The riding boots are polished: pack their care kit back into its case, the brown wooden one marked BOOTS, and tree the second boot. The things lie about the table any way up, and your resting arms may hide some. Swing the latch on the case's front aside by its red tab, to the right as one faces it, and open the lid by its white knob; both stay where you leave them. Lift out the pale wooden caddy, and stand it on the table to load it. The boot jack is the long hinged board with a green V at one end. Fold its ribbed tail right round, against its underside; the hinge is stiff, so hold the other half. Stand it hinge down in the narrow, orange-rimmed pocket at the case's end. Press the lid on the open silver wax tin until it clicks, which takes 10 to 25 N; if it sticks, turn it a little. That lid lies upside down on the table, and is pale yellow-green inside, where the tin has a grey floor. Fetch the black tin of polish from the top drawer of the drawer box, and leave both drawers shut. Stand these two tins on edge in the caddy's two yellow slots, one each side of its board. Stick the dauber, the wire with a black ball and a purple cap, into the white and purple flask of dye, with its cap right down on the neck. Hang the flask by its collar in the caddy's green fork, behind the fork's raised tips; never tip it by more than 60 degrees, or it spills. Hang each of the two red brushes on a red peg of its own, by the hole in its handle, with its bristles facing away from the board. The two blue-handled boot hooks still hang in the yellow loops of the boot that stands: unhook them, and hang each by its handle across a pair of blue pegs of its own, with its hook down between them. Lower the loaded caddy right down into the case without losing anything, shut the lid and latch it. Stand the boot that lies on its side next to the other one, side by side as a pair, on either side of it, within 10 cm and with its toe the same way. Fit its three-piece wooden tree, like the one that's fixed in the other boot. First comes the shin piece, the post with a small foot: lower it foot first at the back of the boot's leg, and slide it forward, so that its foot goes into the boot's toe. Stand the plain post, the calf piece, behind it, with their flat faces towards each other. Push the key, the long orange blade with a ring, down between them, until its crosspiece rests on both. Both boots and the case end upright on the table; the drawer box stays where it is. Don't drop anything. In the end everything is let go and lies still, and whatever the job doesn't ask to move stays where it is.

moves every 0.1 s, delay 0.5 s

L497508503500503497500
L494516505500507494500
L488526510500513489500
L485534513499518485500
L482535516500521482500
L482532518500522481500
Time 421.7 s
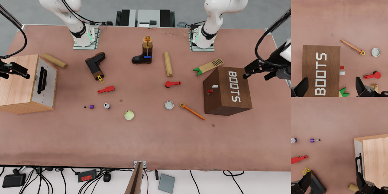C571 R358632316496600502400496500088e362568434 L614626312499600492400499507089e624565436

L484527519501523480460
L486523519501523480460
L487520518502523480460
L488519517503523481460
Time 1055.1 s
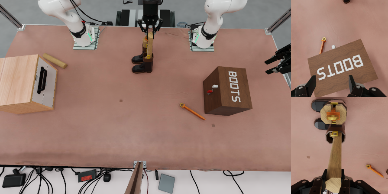C571 R506650389501591459600502506028e389570442 L641634330461592497540520590065e631564446

R496535501
R496534501
R496525501
R495523501
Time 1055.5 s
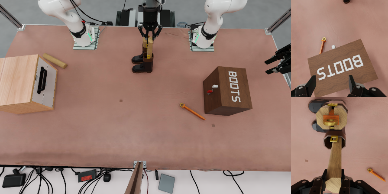C571 R506659389501591459600501506028e391571440 L641634330461592497540520590065e631564446

R495520501
R495519501
R495516501
R495515501
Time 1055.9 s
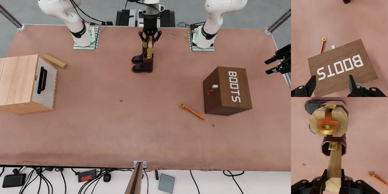C571 R506669389501591459600501506028e392572437 L641634330461592497540520590065e631564446

R495513501
R495513501
R495513501
R495513500
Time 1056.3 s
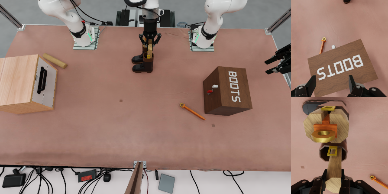C571 R506674389501591459600501506028e394574435 L641634330461592497540520590065e631564446

R495511500
R495509501
R495507501
R495505501
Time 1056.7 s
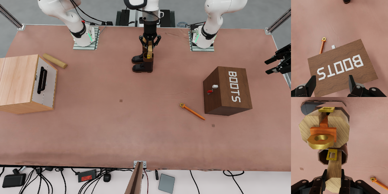C571 R507677389501591459600501506028e394574434 L641634330461592497540520590065e631564446

R495505501
R495504501
R495504501
R495502501
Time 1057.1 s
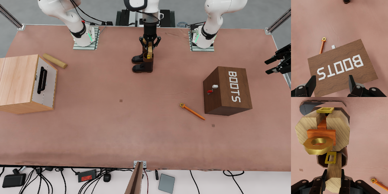C571 R507679389501591459600501506028e395575433 L641634330461592497540520590065e631564446

R496499501
R497497500
R497496500
R497496500
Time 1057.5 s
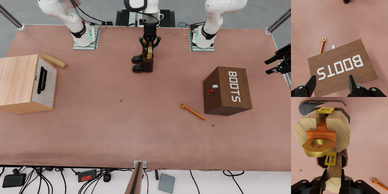C571 R507680389501591459600501506028e395575433 L641634330461592497540520590065e631564446

R497496500
R497496500
R498497500
R498497500
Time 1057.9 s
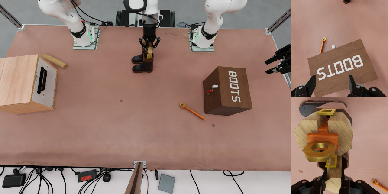C571 R506681389501591459600501506028e395575433 L641634330461592497540520590065e631564446

R498498500
hold
hold
hold
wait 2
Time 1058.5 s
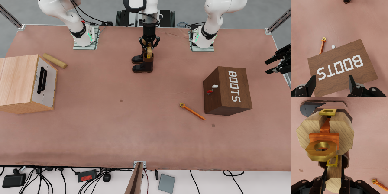C571 R506680389501591459600501506028e395575434 L641634330461592497540520590065e631564446

R496501500
R493502500500501502490
R490502500
R487503500500502503490
R488502500501501503490
R488502500501501503490
R487501500501501503490
R489501501501501503490
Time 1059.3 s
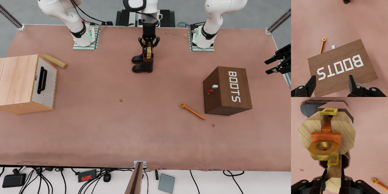C571 R505680389501591458600502506028e394574434 L641634330461592497540520590065e631564446

R490501501501500503490
R492500501
R494501501
R495502501
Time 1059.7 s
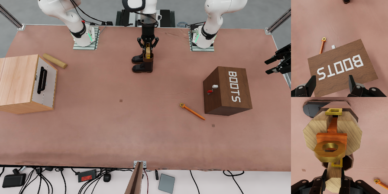C571 R503681389500591458600503505028e394574435 L641634330461592497540520590065e631564446

R495502501
R496502501
R497501501
R497501501
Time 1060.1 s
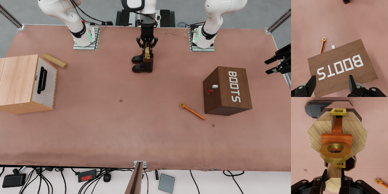C571 R502681389499591458600503505028e393573436 L641634330461592497540520590065e631564446

R498501501
R498501501
hold
hold
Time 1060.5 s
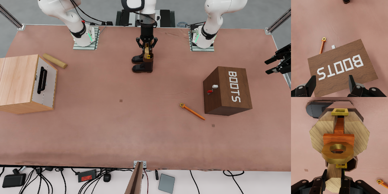C571 R501681389498591458600504504028e393573436 L641634330461592497540520590065e631564446

hold
hold
hold
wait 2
R501501500500500500526
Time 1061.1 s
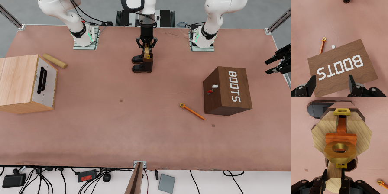C571 R500681389498591459600505505028e393573436 L641634330461592497540520590065e631564446

R501501500500500500526
R501501500500500500526
R502500500500500499518
R503500500500500499506
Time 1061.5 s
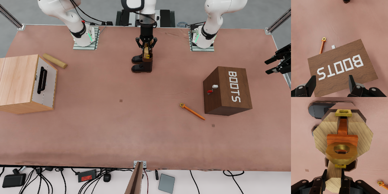C571 R500681389497591459600505505028e393573436 L641634330461592497540520590065e631564446

R503500500
R503500500
R503500500
R503500500
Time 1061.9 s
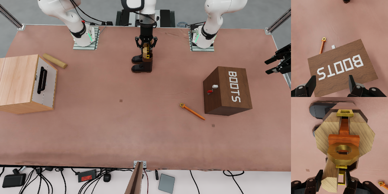C571 R500681389497591459600506505051e393573436 L641634330461592497540520590065e631564446

R503500500
R503500500
R503500500
R502500500
R502500499
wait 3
R500491499
R500481499
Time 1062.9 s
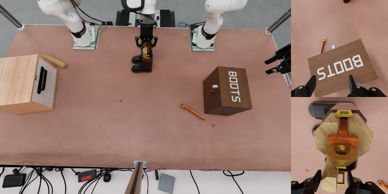C571 R500681389497591459600506505054e393573436 L641634330461592497540520590065e631564446

R500471499
R498463500
R495458501
R492457502
R488453502501504501500
R485451503503508499500
R479445503504514496500
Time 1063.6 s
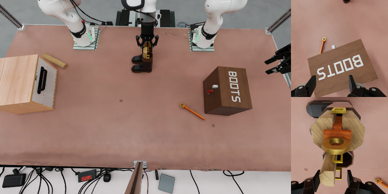C571 R502677389499591459600503505054e392573437 L641634330461592497540520590065e631564446

R474441503505518494500
R470442504506521493500
R467444505505523492500
R464450505505524492516
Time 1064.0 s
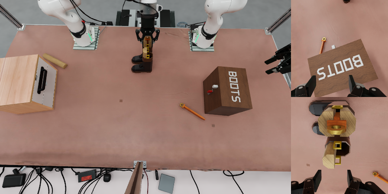C571 R502665389500591460600501502054e389570441 L641634330461592497540520590065e631564446

R463454505505526492516
R461459505505527493515
R460462505504527493500
R460466505504528493500
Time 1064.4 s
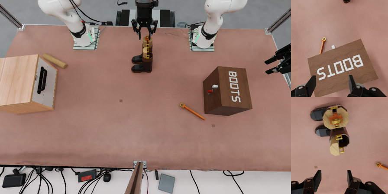C571 R498651389501594465599494487054e385567448 L641634330461592497540520590065e631564446

R459468506504528493500
R457470507504528493500
R456473507504528493500
R455475507504528494500
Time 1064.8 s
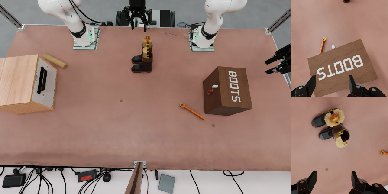C571 R491637390502595470592486463070e379565459 L641634330461592497540520590065e631564446

R454478508504528494500
R454480508504529494500
R454481509503529494500
R454483509503529494500e482507533
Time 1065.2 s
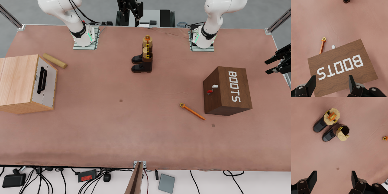C571 R481626391503597474575481437070e374565468 L641634330461592497540520590065e631564446

R454484509503529494500e482507532
R454486510504528493500
R455487512504528493500
R455488513504528493500
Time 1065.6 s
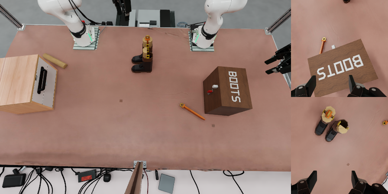C571 R471619392503597477553479418070e371566476 L641634330461592497540520590065e631564446

R455489513504528494500
R455490512504528494500
R454491511504529494500
R454493511504529493500
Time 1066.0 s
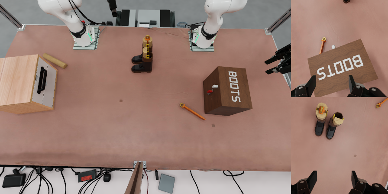C571 R460614393503598478527478406070e368567484 L641634330461592497540520590065e631564446

R454494511504529493500
R455495512503529493500
R455495512503529494500
R455496513503528494500
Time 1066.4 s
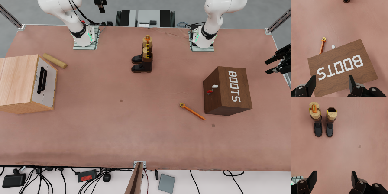C571 R450610395504598480499480402070e365569490 L641634330461592497540520590065e631564446

R455497513504528493500
R456499513504528493500
R456500513504529493500
R456501513504529493500
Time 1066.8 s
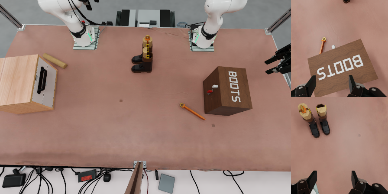C571 R438607396504598481470484406070e364572497 L641634330461592497540520590065e631564446

R457501513503529493500
R457502513503528493500
R457503514503528493500
R458505515504528492500
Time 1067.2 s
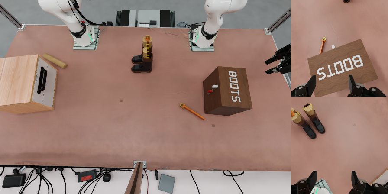C571 R427606397504598483444488418070e364576504 L641634330461592497540520590065e631564446

R458506515504529492500
R459506514503529492500
R459507514503529492500
R460508514503528492500
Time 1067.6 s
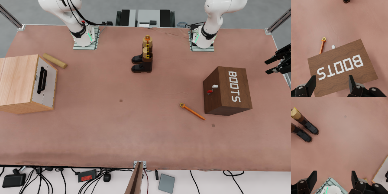C571 R417605398504599483425492434070e365580509 L641634330461592497540520590065e631564446

R460509515503528492500
R461510515503528492500
R461511515503528492500e515518515
R461513515503528493500e516518514
